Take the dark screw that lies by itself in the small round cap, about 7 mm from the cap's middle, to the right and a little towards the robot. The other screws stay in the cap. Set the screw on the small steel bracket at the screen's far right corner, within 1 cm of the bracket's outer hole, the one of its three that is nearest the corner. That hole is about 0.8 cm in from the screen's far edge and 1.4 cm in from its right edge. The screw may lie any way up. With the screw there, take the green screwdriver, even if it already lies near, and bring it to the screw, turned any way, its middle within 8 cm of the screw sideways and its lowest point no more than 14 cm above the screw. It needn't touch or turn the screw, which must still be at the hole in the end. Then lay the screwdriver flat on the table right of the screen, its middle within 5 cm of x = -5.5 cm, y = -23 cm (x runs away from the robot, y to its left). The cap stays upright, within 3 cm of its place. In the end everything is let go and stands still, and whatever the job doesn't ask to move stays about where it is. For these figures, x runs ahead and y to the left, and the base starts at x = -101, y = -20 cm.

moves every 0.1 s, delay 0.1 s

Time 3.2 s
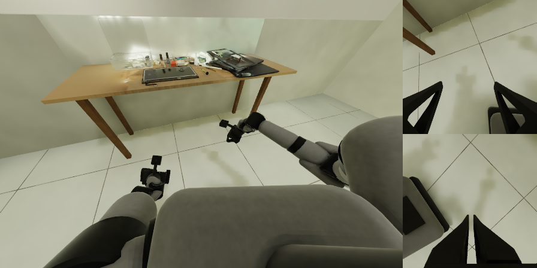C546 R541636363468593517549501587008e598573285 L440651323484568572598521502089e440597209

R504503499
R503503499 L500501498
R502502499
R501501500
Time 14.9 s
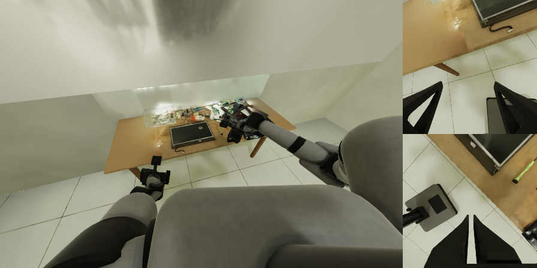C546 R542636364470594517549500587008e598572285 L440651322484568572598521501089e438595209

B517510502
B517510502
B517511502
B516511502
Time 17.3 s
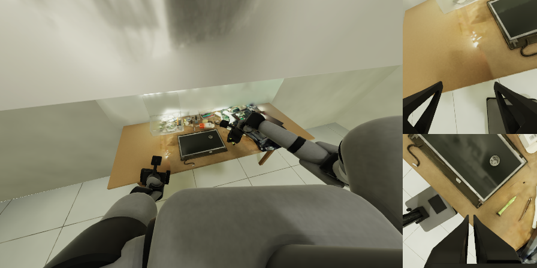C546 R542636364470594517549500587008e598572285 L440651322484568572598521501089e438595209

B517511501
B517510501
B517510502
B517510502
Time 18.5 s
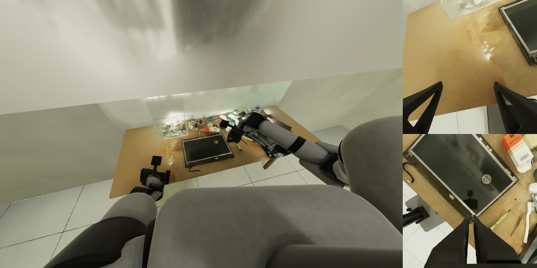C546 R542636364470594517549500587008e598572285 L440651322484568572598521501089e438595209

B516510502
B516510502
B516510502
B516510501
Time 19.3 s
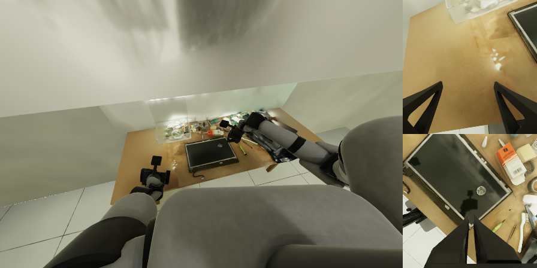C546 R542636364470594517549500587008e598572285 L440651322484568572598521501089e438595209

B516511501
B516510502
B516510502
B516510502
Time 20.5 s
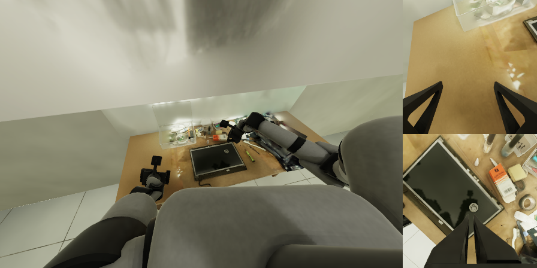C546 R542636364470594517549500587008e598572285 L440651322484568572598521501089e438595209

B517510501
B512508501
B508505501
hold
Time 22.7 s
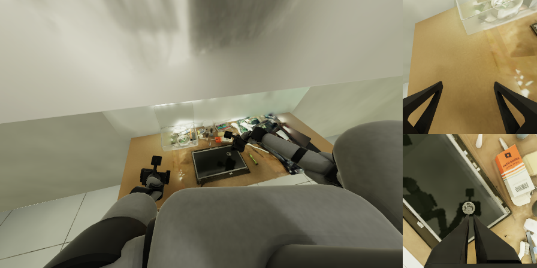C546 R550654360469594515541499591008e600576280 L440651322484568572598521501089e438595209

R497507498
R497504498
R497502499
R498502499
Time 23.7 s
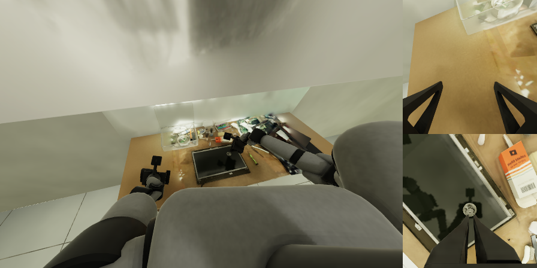C546 R550657360468594514540500591008e599577280 L440651322484568572598521501089e438595209

hold
R499505499
R499509499
R499511499
R498508499
R499506501
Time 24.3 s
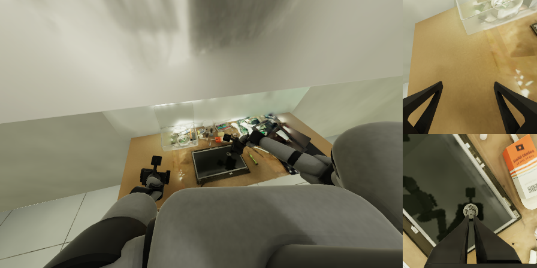C546 R549660359468594514540500591008e598578280 L440651322484568572598521501089e438595209

R499506501
R499506500
R499504500
hold
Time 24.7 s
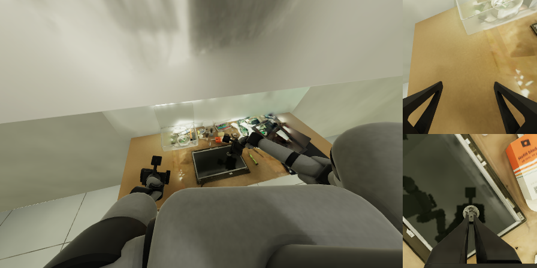C546 R549663359468594514540500591008e597580280 L440651322484568572598521501089e438595209

R500500501
R500500501
hold
hold
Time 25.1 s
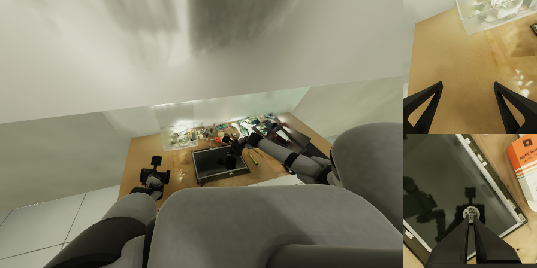C546 R549664359468594514540500591008e596580280 L440651322484568572598521501089e438595209

hold
hold
R501501501
R500504501
R500503501
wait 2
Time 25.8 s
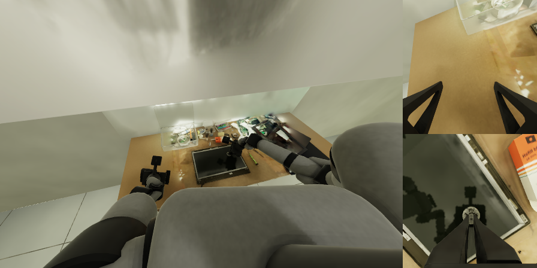C546 R549665360468594514540500591008e596581280 L440651322484568572598521501089e438595209

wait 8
R500500500
R500502501
hold
hold
hold
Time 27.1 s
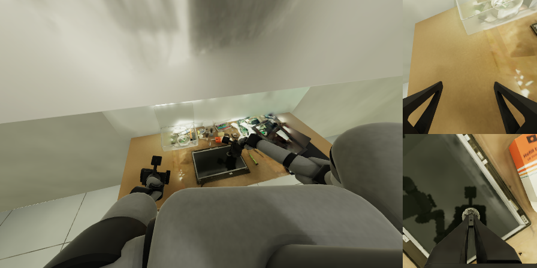C546 R549666360468594514540500591008e595581280 L440651322484568572598521501089e438595209

hold
R500500499
R500501499
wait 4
R500500500500500500495
R500499500500499500495
hold
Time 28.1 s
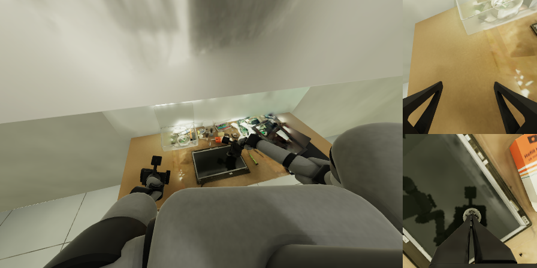C546 R549666360468594514540500592003e595581280 L440651322484568572598521501089e438595209

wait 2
R501493500500500500505
R500487500
R499483500
R500483499
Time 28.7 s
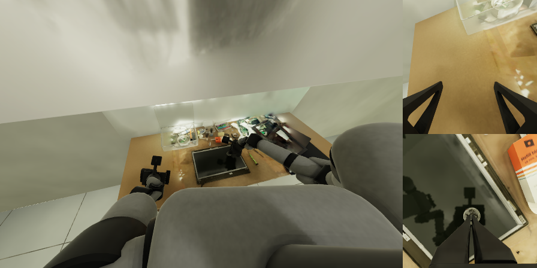C546 R549665360468594515539499592003e596581280 L440651322484568572598521501089e438595209

R500488500
R499494499
R498498498
R498498498
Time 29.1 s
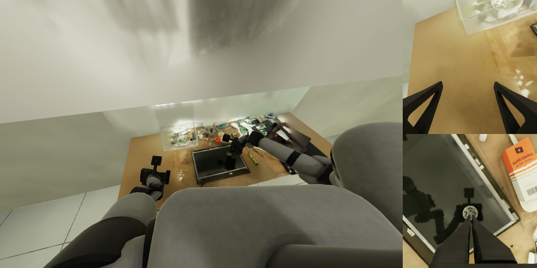C546 R549661360469594515540498592003e597579280 L440651322484568572598521501089e438595209

R498498498
R498498498
R498498498
R499498499
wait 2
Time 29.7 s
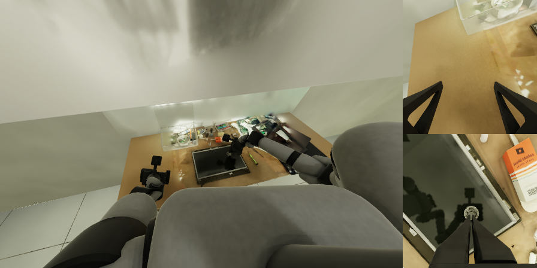C546 R548660360468594515540499592003e597579280 L440651322484568572598521501089e438595209

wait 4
R503496506
R507493513500501500500
R513489525501502500500
R515487532501503500500
R516488538502503501500
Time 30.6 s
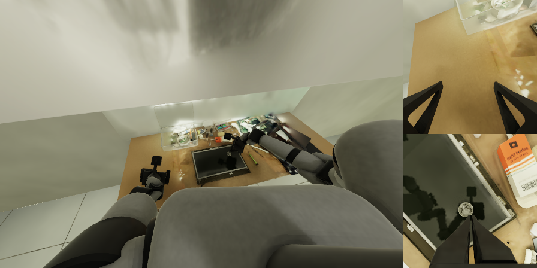C546 R552659363469594512541502591003e596577283 L440651322484568572598521501089e438595209

R514491536
R510496528
R504497518
R503499516501501500500
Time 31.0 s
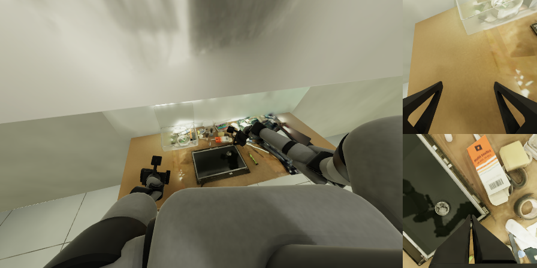C546 R557658374469594513543502590003e592576288 L440651322484568572598521501089e438595209

R504502516
R505503515
R503501512
R502500511
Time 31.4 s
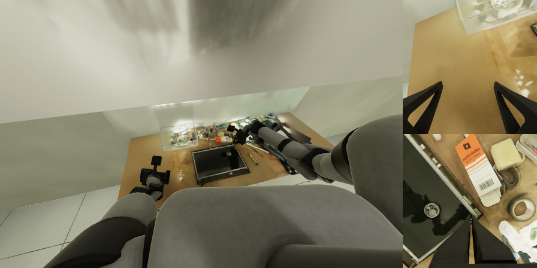C546 R559659379469594514544502590003e588576292 L440651322484568572598521501089e438595209

R502501508
R500503506
R500505504
R500505504
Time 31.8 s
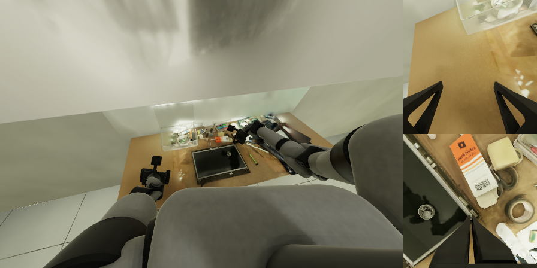C546 R560661381469594514544502590003e586576293 L440651322484568572598521501089e438595209

R500502503
R500499503
R501498503
R501499503
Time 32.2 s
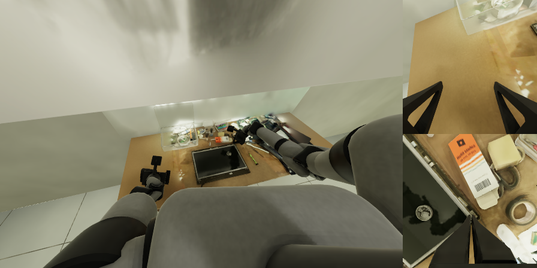C546 R560662381469594514544502590003e585577294 L440651322484568572598521501089e438595209

R501499503
R500498503
R500499502
hold
hold
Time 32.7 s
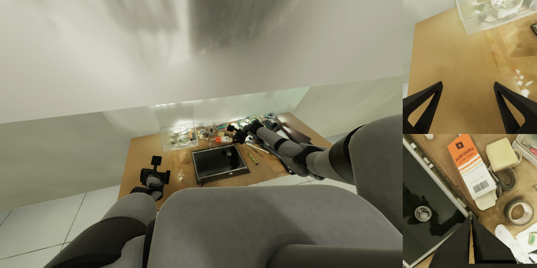C546 R559662382468594514544501590003e585577294 L440651322484568572598521501089e438595209

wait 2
R501503500
R501506501
R501507501
R500504501
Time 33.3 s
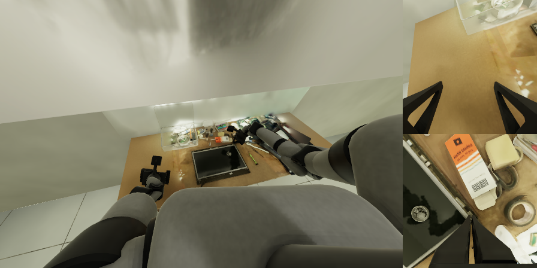C546 R560663382469594514544501590003e584577295 L440651322484568572598521501089e438595209

R500503502
R501505502
R501506501
R499503501
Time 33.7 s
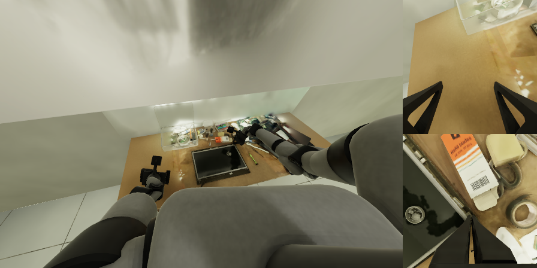C546 R561666382469594514544501590003e582578295 L440651322484568572598521501089e438595209

hold
hold
hold
R499499500501501500525
R499499500501501500525
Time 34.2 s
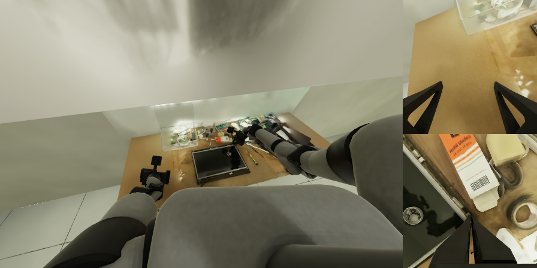C546 R560666383468594514544501590003e581578296 L440651322484568572598521501089e438595209

R499499500500500500515
hold
R501500498
hold
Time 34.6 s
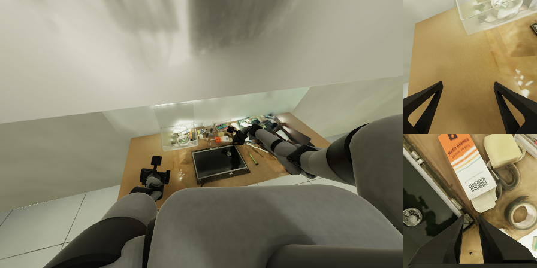C546 R560666383469594516544500590026e581578295 L440651322484568572598521501089e438595209

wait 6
R502490500
R502479500
R507476492500504500500
R513477486500508501500
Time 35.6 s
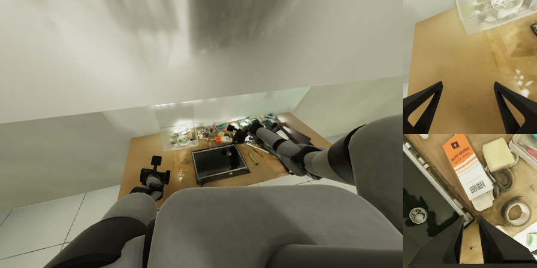C546 R560661383468593517545500589026e585577293 L440651322484568572598521501089e438595209

R522486479501514500500
R527499471500518500500
R528506467499519501500
R528503470500519501500
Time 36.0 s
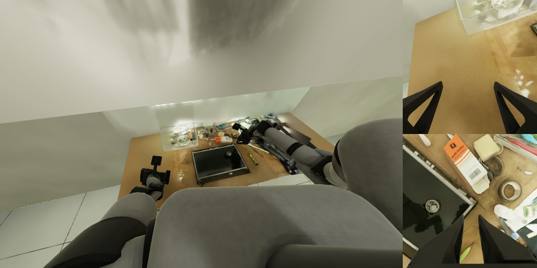C546 R565654377470593523559499581026e595577285 L440651322484568572598521501089e438595209

R525500471501519501500
R524502470501518501500
R523505468500518501500
R521505470500517501500
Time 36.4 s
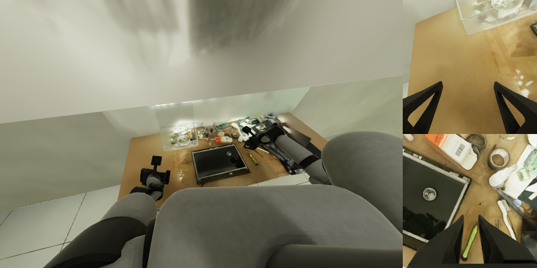C546 R575653367475591533579499561026e602582272 L440651322484568572598521501089e438595209

R512504479500510500500
R509504483499508500500
R510502485500508501500
R512499489501508501500
